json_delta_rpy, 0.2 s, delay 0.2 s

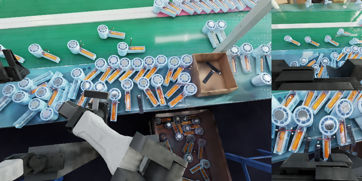R 158 -52 33, 38 -14 -91, -23 -97 5, 17. L 333 226 213, 70 -1 -71, -3 -100 -1, 74. Camera 71 -192 671, 32 -3 -95, -10 -100 0

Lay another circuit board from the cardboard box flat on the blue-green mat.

{"right": {"position": {"x": -0.1, "y": 0.5, "z": 0.5}, "rotation": {"roll": 0.2, "pitch": 0.0, "yaw": 0.0}, "grip": 0.16}}
